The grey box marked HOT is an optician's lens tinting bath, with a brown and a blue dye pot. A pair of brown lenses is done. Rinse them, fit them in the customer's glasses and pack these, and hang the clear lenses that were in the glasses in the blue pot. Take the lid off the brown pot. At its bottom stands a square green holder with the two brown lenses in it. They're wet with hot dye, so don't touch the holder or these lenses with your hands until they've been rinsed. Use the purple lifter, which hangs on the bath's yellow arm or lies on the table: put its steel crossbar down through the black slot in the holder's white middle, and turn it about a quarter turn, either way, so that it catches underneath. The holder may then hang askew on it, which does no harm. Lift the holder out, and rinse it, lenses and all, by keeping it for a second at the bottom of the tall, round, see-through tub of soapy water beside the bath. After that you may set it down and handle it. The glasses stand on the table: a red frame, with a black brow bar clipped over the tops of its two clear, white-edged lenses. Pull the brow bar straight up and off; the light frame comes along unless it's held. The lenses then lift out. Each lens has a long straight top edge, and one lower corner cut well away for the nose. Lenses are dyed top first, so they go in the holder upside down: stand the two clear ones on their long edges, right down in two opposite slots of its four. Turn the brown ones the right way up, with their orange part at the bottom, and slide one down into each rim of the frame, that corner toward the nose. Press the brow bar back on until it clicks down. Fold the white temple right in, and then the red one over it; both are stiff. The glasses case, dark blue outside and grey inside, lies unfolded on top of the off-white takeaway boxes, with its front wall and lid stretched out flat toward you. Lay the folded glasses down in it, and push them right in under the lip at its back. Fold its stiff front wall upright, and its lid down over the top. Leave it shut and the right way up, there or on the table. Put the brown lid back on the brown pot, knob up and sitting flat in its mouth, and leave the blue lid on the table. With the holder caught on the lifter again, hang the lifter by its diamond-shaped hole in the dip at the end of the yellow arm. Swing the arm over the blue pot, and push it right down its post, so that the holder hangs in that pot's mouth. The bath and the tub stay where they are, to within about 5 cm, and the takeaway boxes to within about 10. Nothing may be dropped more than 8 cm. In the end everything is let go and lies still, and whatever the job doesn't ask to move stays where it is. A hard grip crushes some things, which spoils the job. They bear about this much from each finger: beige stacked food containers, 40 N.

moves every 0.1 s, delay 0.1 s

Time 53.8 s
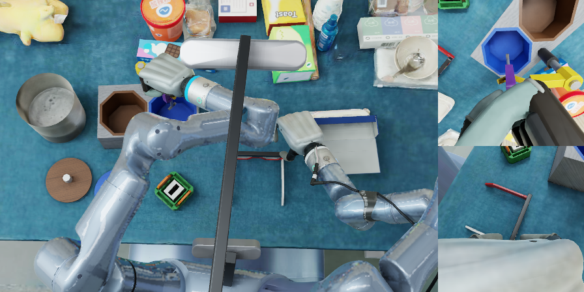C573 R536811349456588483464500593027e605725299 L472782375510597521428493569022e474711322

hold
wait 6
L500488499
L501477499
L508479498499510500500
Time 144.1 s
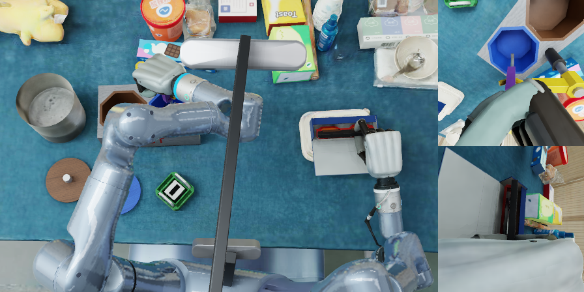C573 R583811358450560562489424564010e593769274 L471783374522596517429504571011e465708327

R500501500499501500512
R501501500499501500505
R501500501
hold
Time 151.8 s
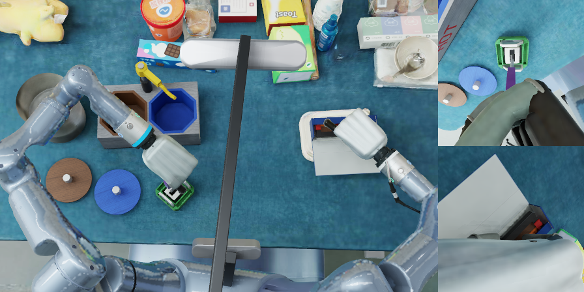C573 R573813358471593522425463555034e606739293 L472801328479596481573503431011e404738318

R499497493500500501500 L500503500
R500495485
R504494479504509510508 L500505499
R508493477508518517508 L500510499
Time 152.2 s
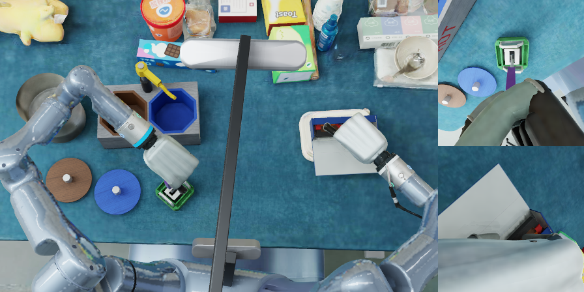C573 R573811354467591527429458557034e607741288 L472803328479596481573503431011e405739318

R508495474508523521513 L500513498
R508493476508523522513 L500512499
R509493476508522522518 L500512499
R509493476509522521514 L500513499
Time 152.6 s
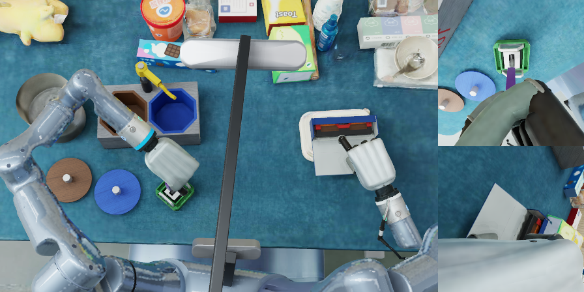C573 R576809343455574549465434567047e606755274 L472808328478596481572503431011e405741317

R508498478508521519516 L500508499499491500493
R507502480507519517512 L500502499499483500493
R504517489504511510507 L499499501500479499493
R501530497502503503500e455533481 L499499503501479500493
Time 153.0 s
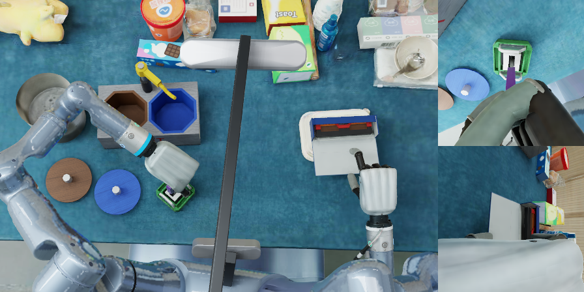C573 R579811336454558567497423564059e597768263 L472810327482596477584502446011e399743310

R500523512 L499500502500478500493
R499511522 L498500503501478500493
R498493520499501500506 L498500502501479500493
R499483513498501500506 L498500502500479500493
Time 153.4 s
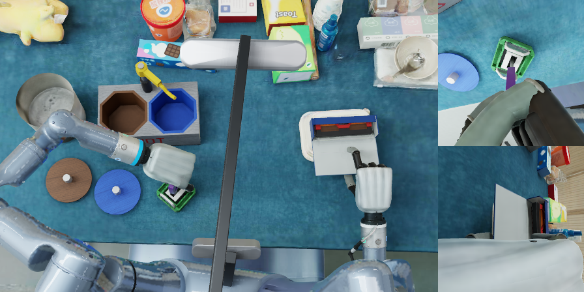C573 R578816342456559568497424565060e591772263 L472809327490596473596502473011e389743298

R500475508495500500510 L498501502500479500493
R501475506492500498509 L497502502500479501493
R499480509487502496514 L498501501500479501493
R499486514483505494512 L498501501501479501493
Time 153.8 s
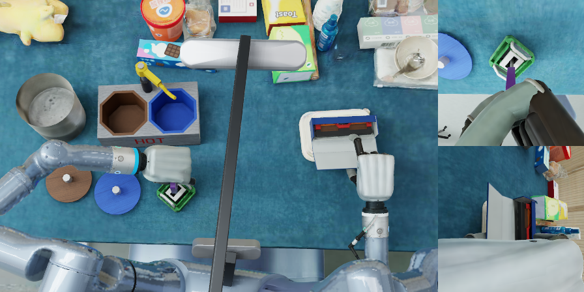C573 R578807345461568562496432573070e605759268 L472809327499595470600502503011e384741287

R498491516481504494513 L497501501501479500493
R499494516481503494509 L497501502501479500493
R499497516481503493510 L498496502500488501493e495477504
R498498516481503493508 L498491502501497501493e497481508
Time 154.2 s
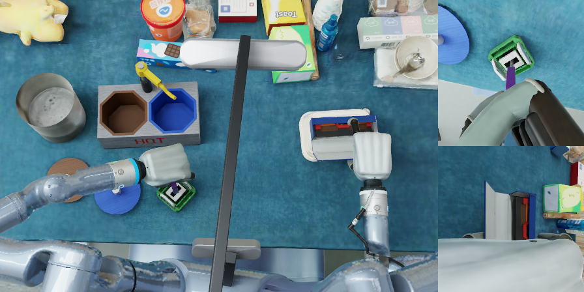C573 R578805351472586542495455589080e613744276 L472809327506595470596503529011e380735282

R498500514481503493506 L500490501
R498501513481502492505 L500490499
R498502513481502492505 L500488500
R498502514482502492500 L501486501
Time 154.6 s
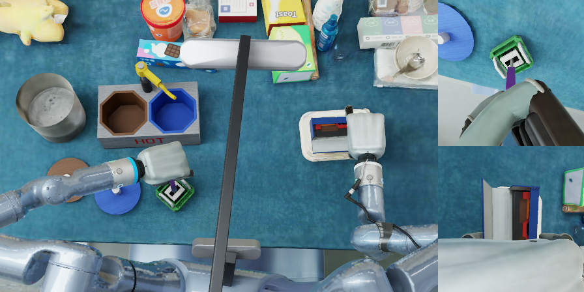C573 R578806356485598516495483598083e612730287 L471805328506596471596503529011e380730283

R497504512482501492500e484467530 L501491500
R497505512481500492500 L501496500
R497505512481500492500
R498504512482500492500
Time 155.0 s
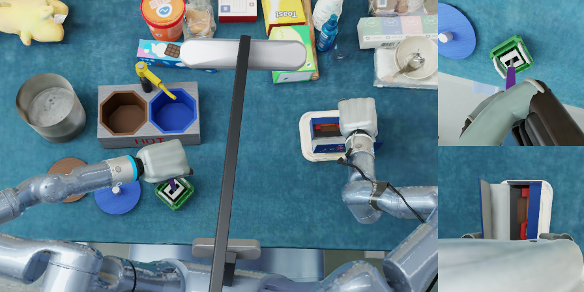C573 R578809359498599488495512599083e605717299 L471803328506596471596503528011e379728284

R497503507484500496487
R497501502487501499487
R499501505491501500475
R499501510495501500481
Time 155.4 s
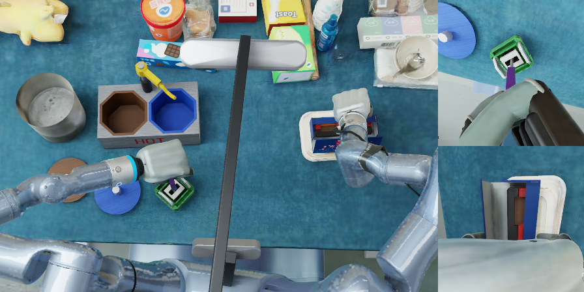C573 R577810361502595469495532595065e597709306 L471803328506596471596503528011e379727284

R499502512496501500474
R498503511495501500483
R498502507497501501493
R497500503
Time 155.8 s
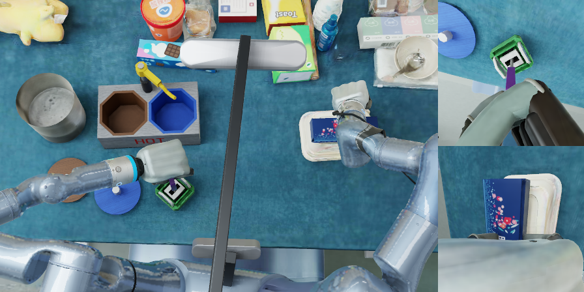C573 R577811365503593463496537593038e594707308 L471803328506596471596503528011e379727284

hold
hold
hold
hold
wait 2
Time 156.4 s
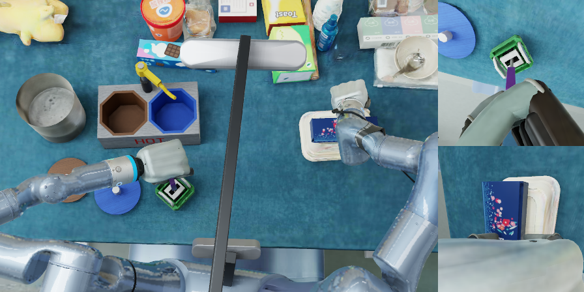C573 R577811365502593463496537593038e593707308 L471803328506596471596503528011e379726284

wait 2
R500500500500500500540 L501489501
R500500500500500500540 L502479503
R500500500500500500531 L503468509501499500493
R500500500500500500515 L503463512501498501493
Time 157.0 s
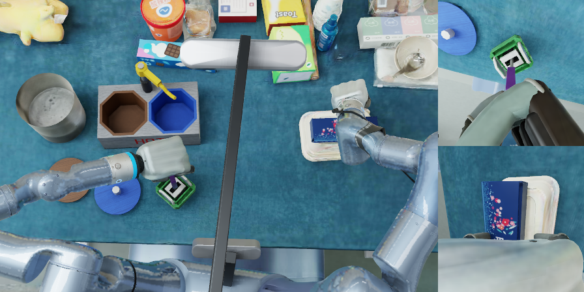C573 R577811365502593463496537593073e593706308 L472795329507595470596502529011e380719286

R500500500500500500509 L506460517501497501493
L507461520
L514471534501493501493
L519482545501489501493
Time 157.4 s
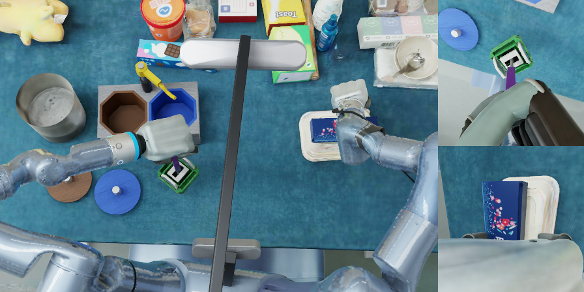C573 R577811365502593463496537593078e594707308 L477781337509595469593503536011e388702294

R501502492506500501508 L516489548503482501493e555445544
R502505484512500501508 L513494541502476500493
R503510484516499500500 L510496539501471501493
R501511491518499500500 L509497541501468501493
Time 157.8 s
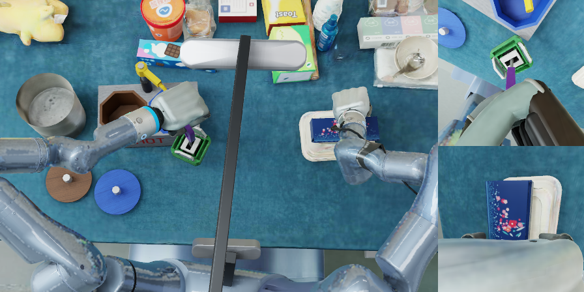C573 R577813361500597478496522597082e598713306 L483778354517595475577503563011e409685310

R500508497508499500484 L508500530500468501493
R499504502499499500484 L506501522500468501493
R499499509496500500474 L501501514500470501493
R499498509495500500483 L497501508500472501493
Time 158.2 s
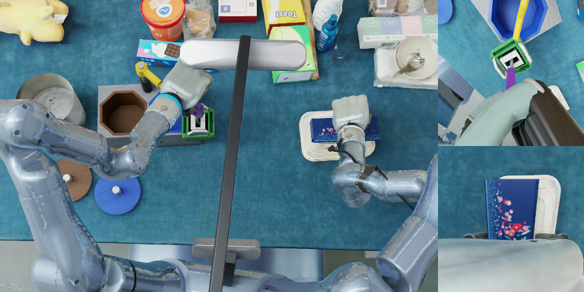C573 R577815361501598482495518598062e600719304 L486778364526595485541503591011e433682318

R499498506497500500495 L496502504500473501493
R499498503 L496501503500473500493
R500499501500500500489 L495501501500473500493
R500499502500500500489 L494501501500473501493
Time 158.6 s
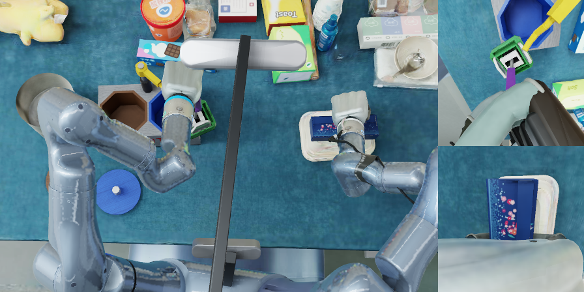C573 R577815362501598479496521598055e599717305 L484778366530595496503503600011e450685320

R500498502501500500491 L493502500500473501493
R500498501501500500492 L493502500499472501493
R500499501500500500492 L493503500499472501493
L493503500500473500493
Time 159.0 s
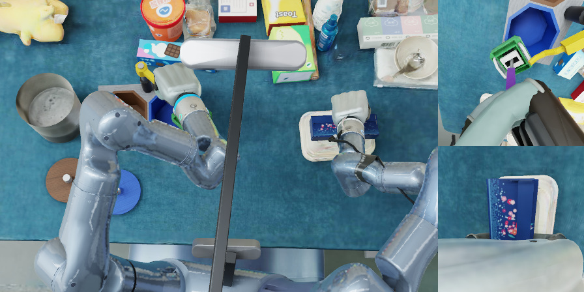C573 R577815362501598479496521598055e599717305 L481778367529595508463504593011e463690320

L492503499499473501493
L492502500499473501493
L495502499500480500493
L496502499500487501493
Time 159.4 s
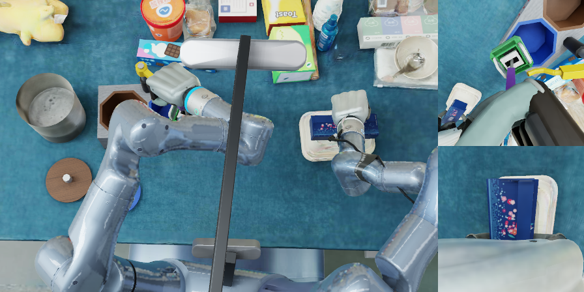C573 R577815363501598479496521598055e599717305 L479779367525595517433504574011e471697320

L497500500500494501493
L498500501
L499499501
L499499502
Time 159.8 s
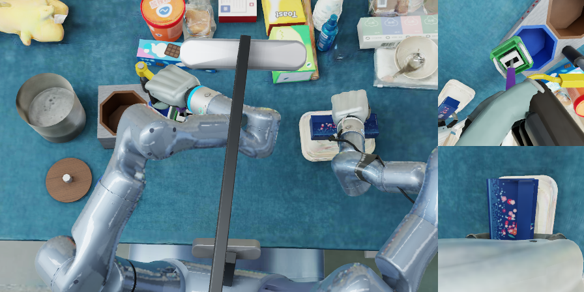C573 R577815363501598479496521598055e599717305 L478779367523596518430504571011e473700320

L499499502
L499500502
hold
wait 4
R500500500500500500540 L493500506500500501493
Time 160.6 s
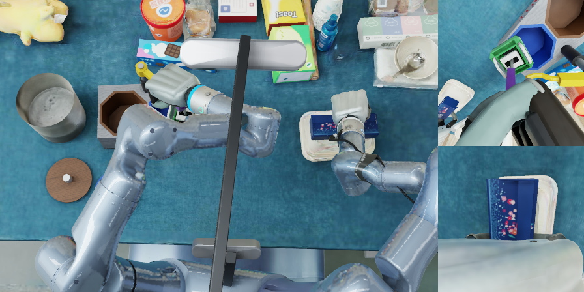C573 R577815363501598479496521598055e599717305 L478779367523596518430504571011e473700320

R500500500500500500540 L487501512500501502493
R500500500500500500529 L485501514
R500501499500500500512 L487502512
R500501498500500500508 L488503511
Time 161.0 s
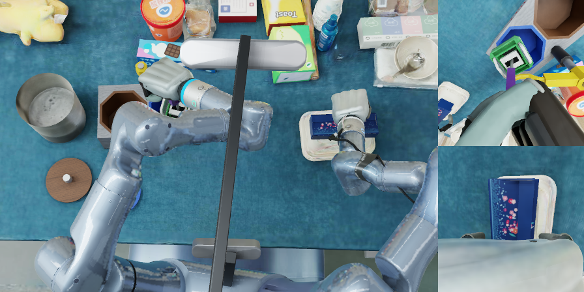C573 R577814363501598479496521598087e599717305 L472780372521596518430502571011e470700322

R500502498500500500505 L489504510
R500502498 L494507505
R500501498 L498510502
R500492502 L501513500
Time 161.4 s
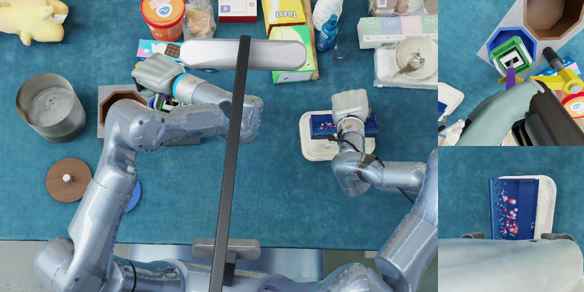C573 R577815363501598480496520598088e599716305 L470782374521596518430502572011e469702323

R500484506 L501513500
R501471507 L501513500
R502465502 L501513500
R514468497 L501512500
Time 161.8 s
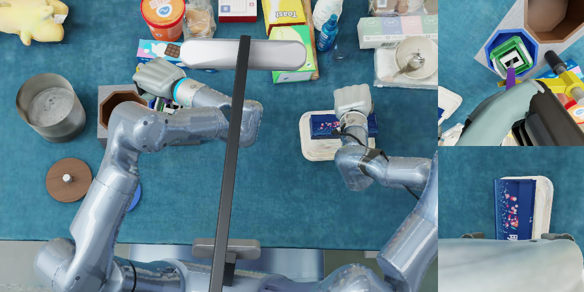C573 R578806363501598479496521598088e600709303 L470787374521596518430502571011e469705324

R524475493 L501511500
R530480491 L501509501
R519486495 L501506501
R515489496 L501505500
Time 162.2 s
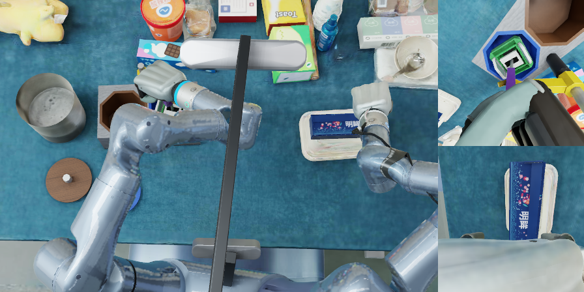C573 R587798360501598479496521598088e604699296 L470790374521596518430502571011e470707324

R514490495 L501505500
R516490496 L501505500
R512492497 L501504500
R509493498 L501504500
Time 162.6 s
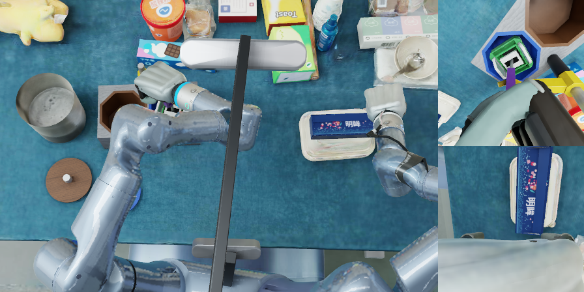C573 R592795358501598479496521598088e606695291 L470791374521596518430502571011e470708324

R507494498 L501503500
R506495499 L501503501
R505495499 L501503501
R505495500 L501503500
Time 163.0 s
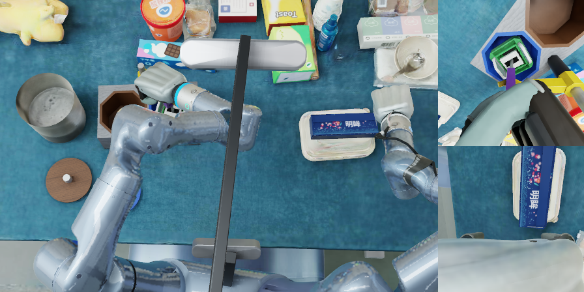C573 R595794356501598479496521598088e607693288 L470792374521596518430502571011e470709324

R505495500 L501503500
R504496500 L502503500
R502497501 L502503500
R500498501 L501503500
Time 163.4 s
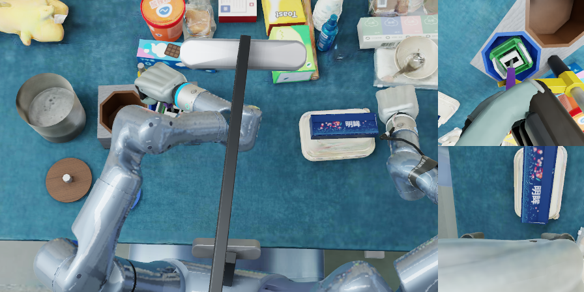C573 R597793356501598479496521598088e608692286 L470792374521596518430502571011e470709324

R499498501 L501503500500500499521
R499498501 L501503500500500499521
R499498502 L501503500500500499513
R500498502 L501501500500500500505
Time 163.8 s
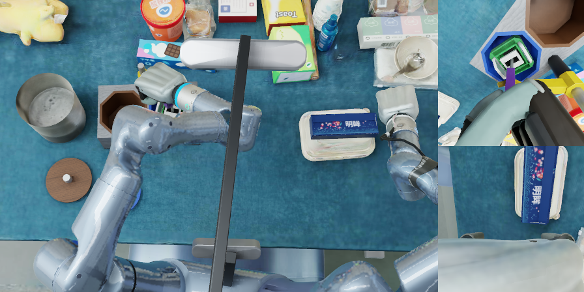C573 R597793356501598479496521598088e608692286 L470793375521596518430502571021e470709324

R500499502
hold
hold
hold
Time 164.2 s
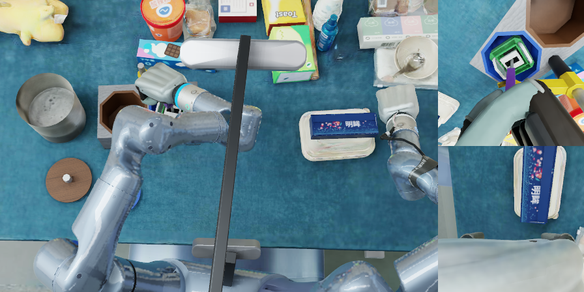C573 R597792356501598479496521598088e608692286 L470793375521596518430502571022e470708324

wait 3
L500489500
L500478500
L496472499500504499500
L492475497499507498500
L479482496499516495500
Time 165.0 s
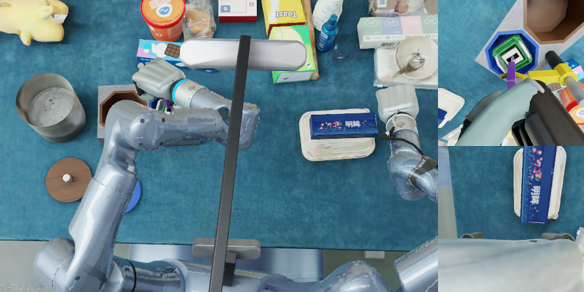C573 R597792356501598479496521598088e608692286 L469784374522596516434503575022e462699324

L469489493498525492500
L462491491497528492500
L464491493498528492500
L463496490499527493500
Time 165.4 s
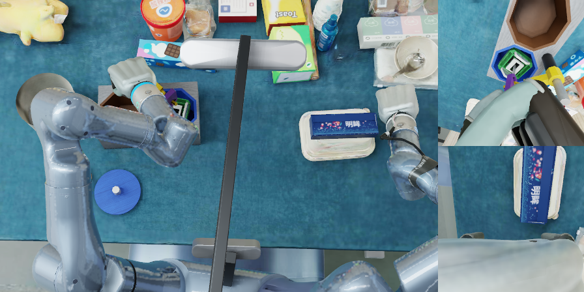C573 R597792356501598479496521598088e608692286 L455781370535594500469512594022e435686320

L461500487500527494500
L456511488501526497500
L451519491503526500500
L455524477503524502500
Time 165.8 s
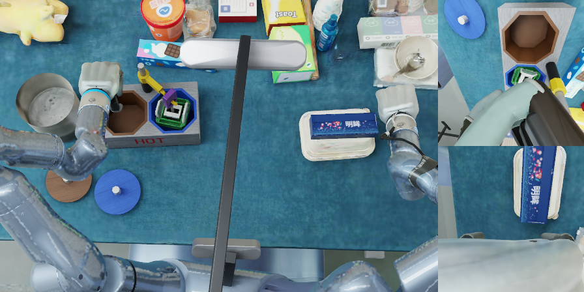C573 R597792356501598479496521598088e608692286 L440783367538592488505511599022e408682306

L457525463503524503500e449517453
L458531457502524503500e452524450
L456536457503526503500e456530449
L455545456503521502508e461538456
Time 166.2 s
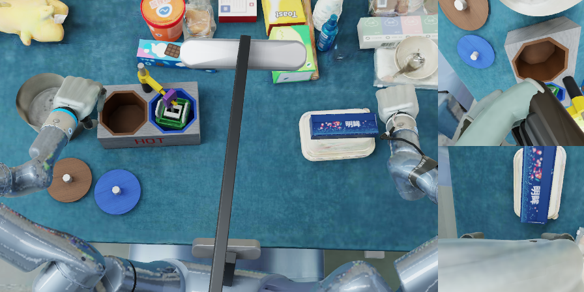C573 R597792356501598479496521598088e608692286 L426792358534593484531505595023e390692293

L456554451502518502508e465545462
L459562448501515502509e470551469
L466563450501513501507e477554476
L475558456501511499509
